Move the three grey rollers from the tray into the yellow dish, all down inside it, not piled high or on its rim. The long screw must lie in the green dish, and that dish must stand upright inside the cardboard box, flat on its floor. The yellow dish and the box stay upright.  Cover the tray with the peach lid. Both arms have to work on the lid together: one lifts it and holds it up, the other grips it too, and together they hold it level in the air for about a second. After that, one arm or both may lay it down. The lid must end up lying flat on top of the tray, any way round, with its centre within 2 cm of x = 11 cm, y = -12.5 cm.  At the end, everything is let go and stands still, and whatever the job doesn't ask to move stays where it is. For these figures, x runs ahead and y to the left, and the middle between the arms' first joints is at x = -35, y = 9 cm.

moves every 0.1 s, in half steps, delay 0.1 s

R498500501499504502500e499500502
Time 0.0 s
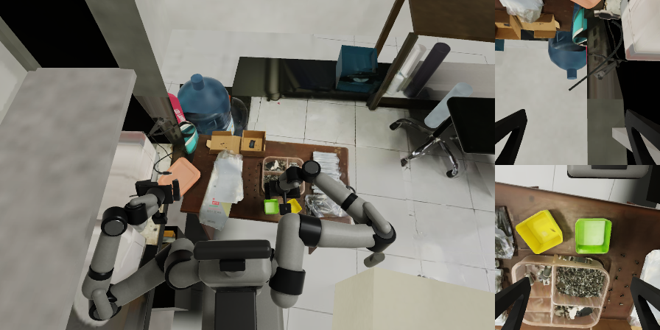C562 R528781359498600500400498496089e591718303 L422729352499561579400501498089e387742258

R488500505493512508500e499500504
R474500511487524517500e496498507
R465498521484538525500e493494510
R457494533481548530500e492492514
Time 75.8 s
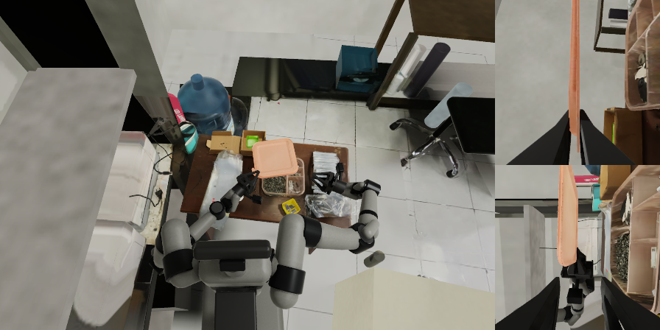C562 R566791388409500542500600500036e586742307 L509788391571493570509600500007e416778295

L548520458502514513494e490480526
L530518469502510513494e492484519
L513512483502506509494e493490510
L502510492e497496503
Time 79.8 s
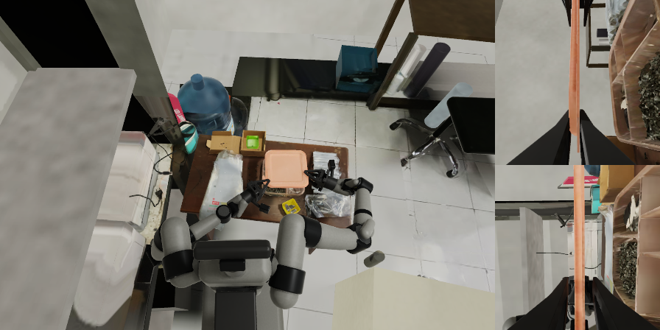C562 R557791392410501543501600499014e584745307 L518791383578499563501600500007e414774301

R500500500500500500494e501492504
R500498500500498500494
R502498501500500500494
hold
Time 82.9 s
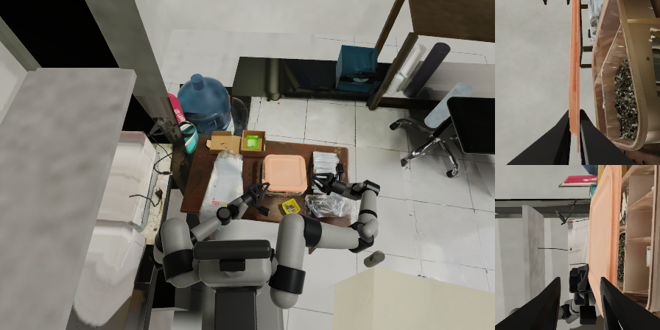C562 R566792387409501542500600500035e585742307 L518799382578504563497600497007e417777298

R502494501 L498526501497498503494e516516480
R504494501 L499532498
R502496501 L501524496
R502496501 L500514500
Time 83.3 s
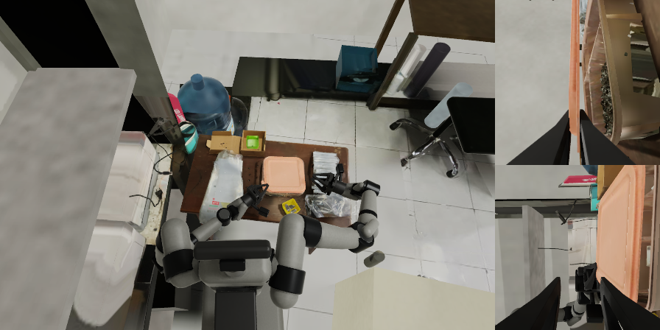C562 R566792387409501542500600499035e585742307 L518804382577507563494600495007e419779296

L500502500500502500514
L501500498500502500511
L498500499500500500508e505506491
Le505506491
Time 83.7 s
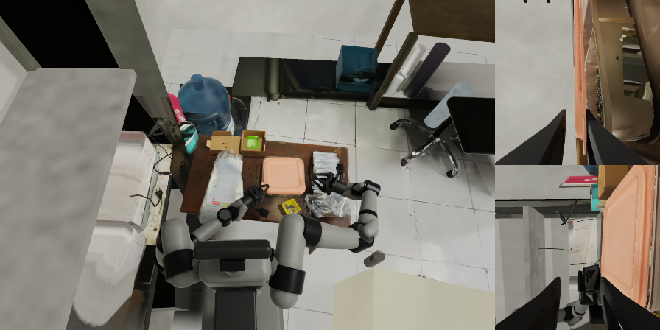C562 R566792387409500542500600499035e586742307 L518805382578507563494600495017e420779296

hold
hold
L501496502490500512505
L503494503481500523505
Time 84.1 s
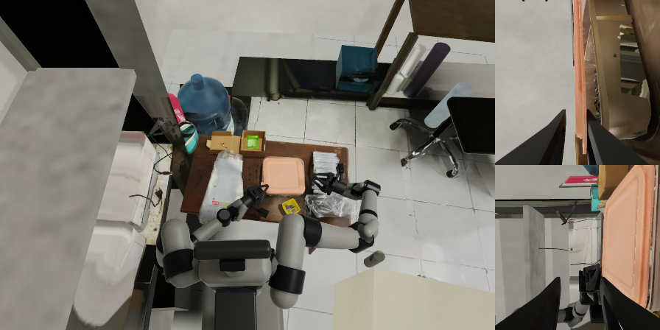C562 R566792387409500542500600500035e586742307 L518806382577510563492600494018e420780295

L503490505478500527513
L498496506477500529511
L498500508476500531514
L498504506476500531509
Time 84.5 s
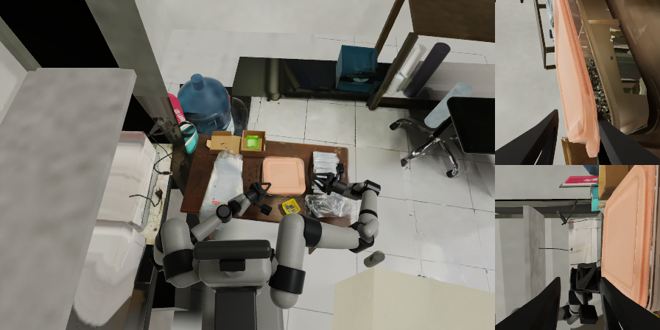C562 R566792387409500542500600500035e586742307 L519805382572538558470592476035e417777298

L496504505479498527500
L497502503479498527500
L493496496484500520500
L488490492487500515500
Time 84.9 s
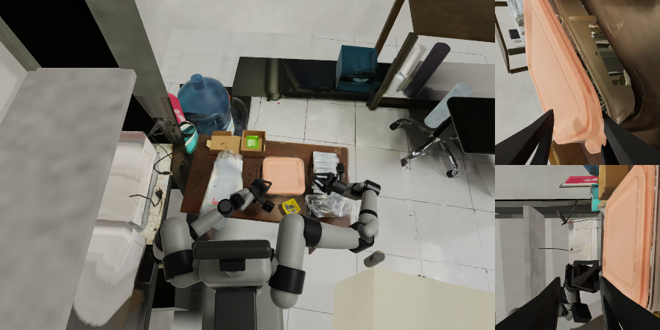C562 R566792387409500542500600500035e586742307 L519806383563557552455582465039e416775302

L484490489492500506500
L486490492
L485492494
L488496497
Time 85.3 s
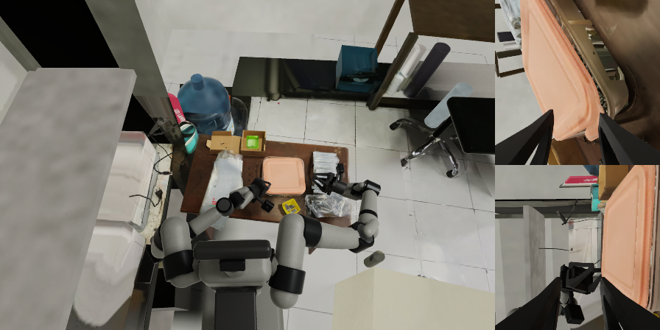C562 R566792387409500542500600500035e586742307 L517804380562562549451578462039e414773303

L488496497
L489496495
L489496495
L489498495
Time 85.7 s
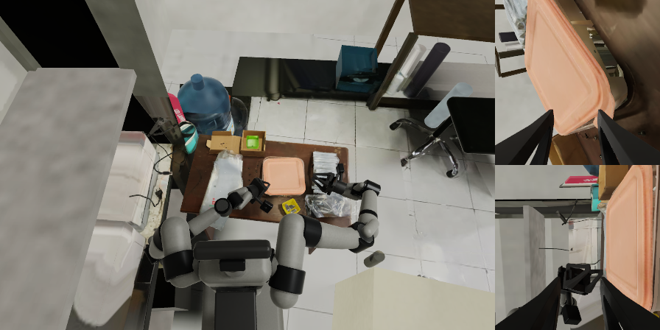C562 R566792387409500542500600500035e586742307 L516802379562562549451579462039e412772302

L487498494
L489498495
L490502497
L490500497
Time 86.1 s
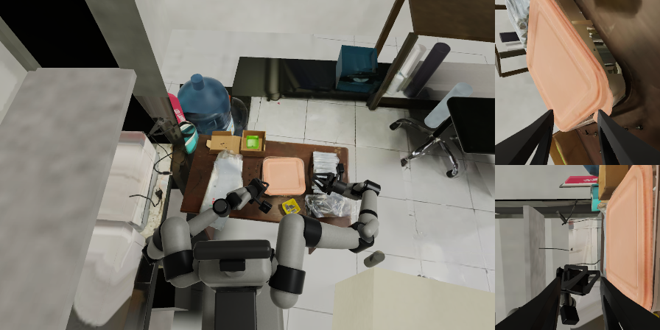C562 R566792387409500542500600500035e586742307 L515800378562562549451579462039e411772302

L488500497
L488498497
L489500495
L489500495
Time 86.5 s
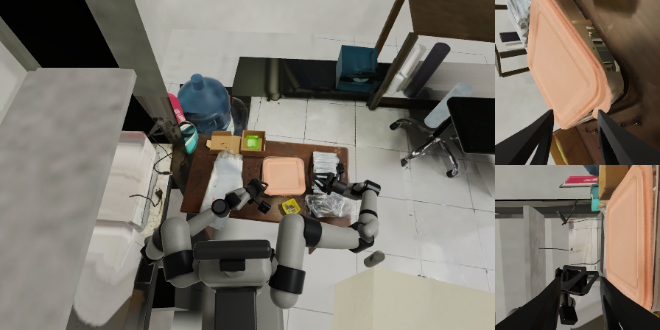C562 R566792387409500542500600500035e586742307 L514799378562562549451579462039e410771301

L489500495e487488502
L488502497e486486504
L490496497
L494494500
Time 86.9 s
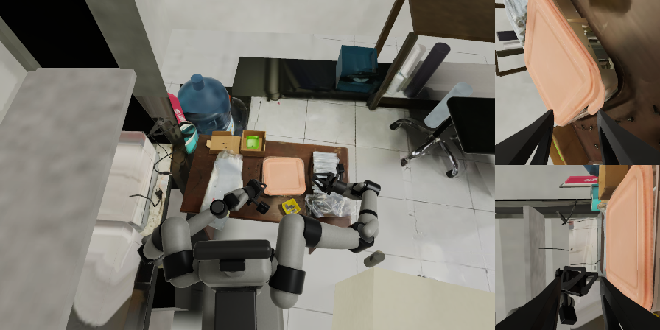C562 R566792387409500542500600500035e586742307 L512799377561563548451578461039e408770301

hold
hold
hold
hold
hold
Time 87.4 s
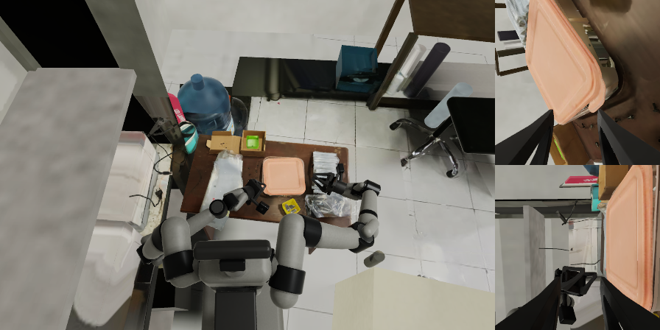C562 R566792387409500542500600500035e586742307 L511799377561563549451578461039e407769301

hold
hold
hold
hold
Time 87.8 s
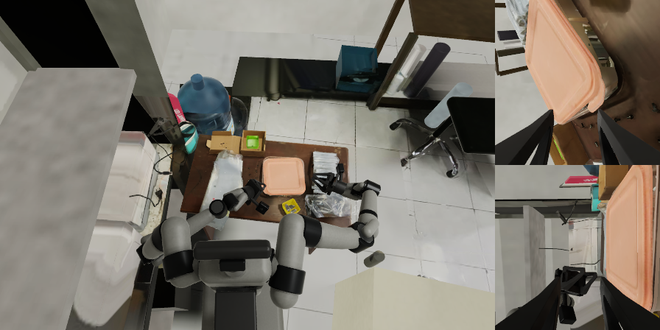C562 R566792387409500542500600500035e586742307 L511799377561563549451578461039e407769301

hold
hold
hold
hold
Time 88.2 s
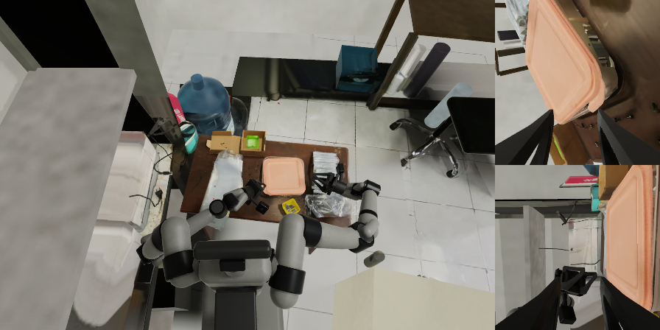C562 R566792387409500542500600500035e586742307 L511799377561563549451578461039e407769301

hold
hold
hold
hold
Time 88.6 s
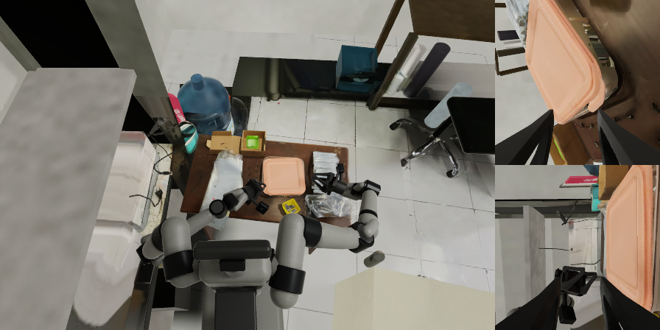C562 R566792387409500542500600500035e586742307 L511799377561563549451578461039e407769301

done
